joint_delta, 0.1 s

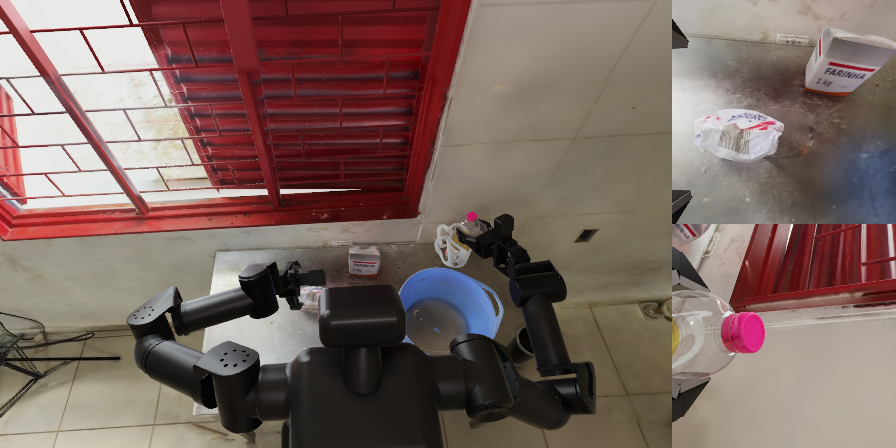R joints 10 -47 -16 -109 -42 32 23, 517 -389 318, 85 38 -36, 41 -91 0, 65. L joints -53 58 -78 -134 12 65 -30, 397 149 198, 34 -27 -90, -94 -4 -34, 107. Camera -173 47 1392, 56 -2 -83, -5 -100 -1

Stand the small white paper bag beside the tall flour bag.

R500513512556525446525459 L476487464497472508480500
